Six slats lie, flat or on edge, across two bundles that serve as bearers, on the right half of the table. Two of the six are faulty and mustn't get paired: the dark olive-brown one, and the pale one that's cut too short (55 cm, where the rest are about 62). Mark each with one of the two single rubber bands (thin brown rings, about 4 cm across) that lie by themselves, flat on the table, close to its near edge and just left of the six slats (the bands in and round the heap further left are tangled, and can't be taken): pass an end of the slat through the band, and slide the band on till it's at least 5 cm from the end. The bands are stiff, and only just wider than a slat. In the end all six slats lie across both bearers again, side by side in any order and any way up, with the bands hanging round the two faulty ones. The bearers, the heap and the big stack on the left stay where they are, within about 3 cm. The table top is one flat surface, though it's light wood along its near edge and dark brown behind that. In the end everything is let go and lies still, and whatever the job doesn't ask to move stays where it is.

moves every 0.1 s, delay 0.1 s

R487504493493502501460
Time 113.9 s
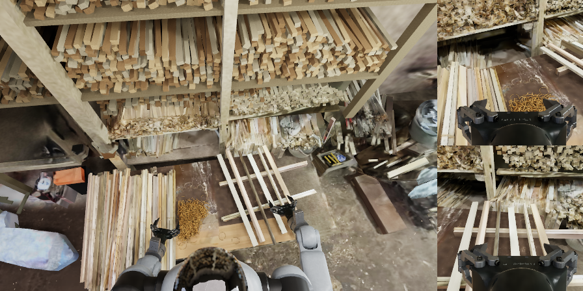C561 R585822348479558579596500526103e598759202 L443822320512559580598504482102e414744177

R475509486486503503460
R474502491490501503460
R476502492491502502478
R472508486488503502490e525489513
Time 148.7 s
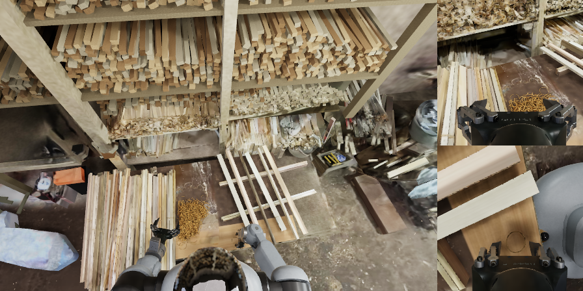C561 R532881300479598503489500401050e583774220 L443822320512559580598504482102e414744177

R500501500500500500485
R502500500500500500495
R502500499500500500495
R502500499500500500495
R502500499500500499505
R502500500
R501500500
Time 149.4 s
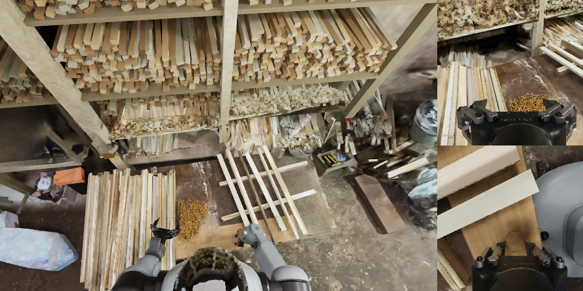C561 R532881300479598503489501401037e583774220 L443822320512559580598504482102e414744177

R501500499
hold
R501494500
R500488500
R492476513500495504500
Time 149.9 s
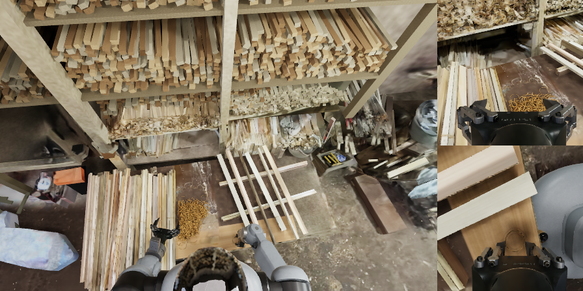C561 R532880299480598502489500401037e584774221 L443822320512559580598504482102e414744177

R486468525499489507500
R486472538501489506500
R487481539501491505500
R488489531500492505500
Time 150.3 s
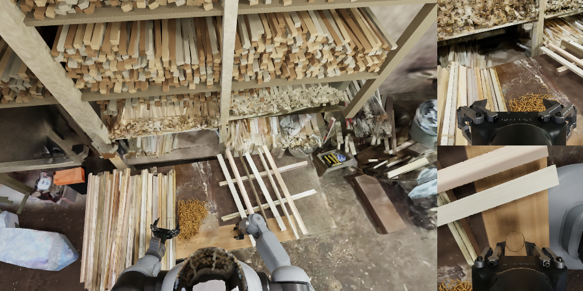C561 R527870310472596497503498400037e586775231 L443822320512559580598504482102e414744177

R490492533500492505500
R490495532500493505500
R491496530500494504500
R494497520500496503500e504497527
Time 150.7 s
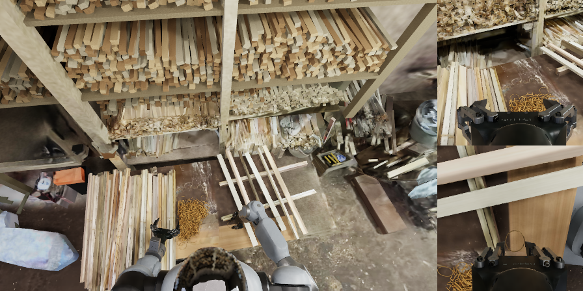C561 R524867320467594495512499401037e585776243 L443822320512559580598504482102e414744177

R495501516500496503500e506496524
R500505514500495502500
R498505513500496503500
R497504511500497503500
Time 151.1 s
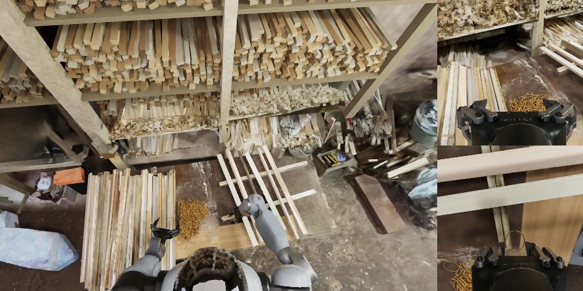C561 R523868327463593492519499402037e586775252 L443822320512559580598504482102e414744177

R497503508500498502500
R497502508500498502500e504496514
R496502507500497502500e505495515
R500503508500497501500
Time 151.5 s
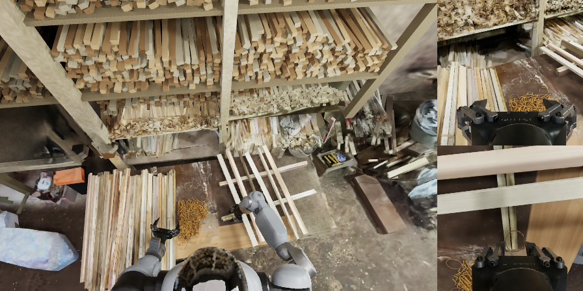C561 R522870330461592491523500403037e585775256 L443822320512559580598504482102e414744177

R498502507
R498500505
R497499502
R497499501
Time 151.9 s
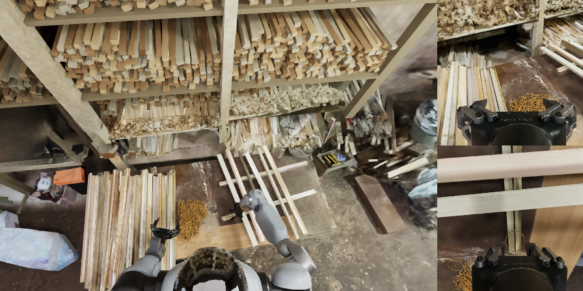C561 R523870332461592490524500403037e586774259 L443822320512559580598504482102e414744177

R497499500
R497498501
R498499501
R498499501
hold
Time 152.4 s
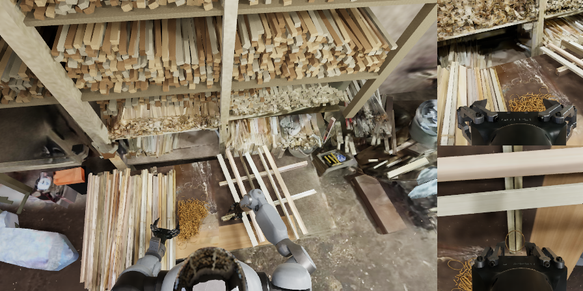C561 R522870332461591490524500403037e585774259 L443822320512559580598504482102e414744177

hold
hold
R500505499
R500510499
R500512498
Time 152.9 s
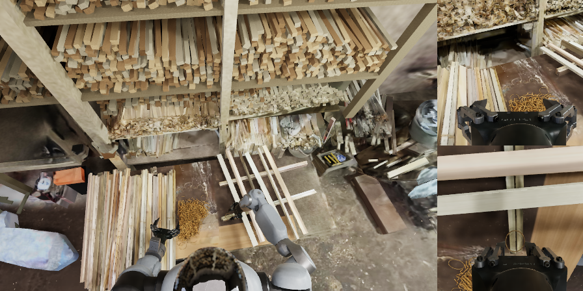C561 R522872332460591491524500403037e585774259 L443822320512559580598504482102e414744177

R501511499
R501509499
R501509499
R501507498e503498503
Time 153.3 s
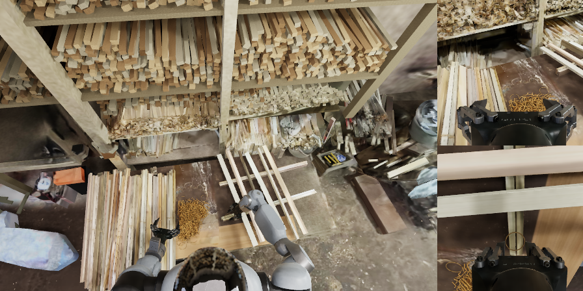C561 R521874332460591490524500403037e584774260 L443822320512559580598504482102e414744177

R502506498e504498502
R503495497
R503485497
R504478497506495500500
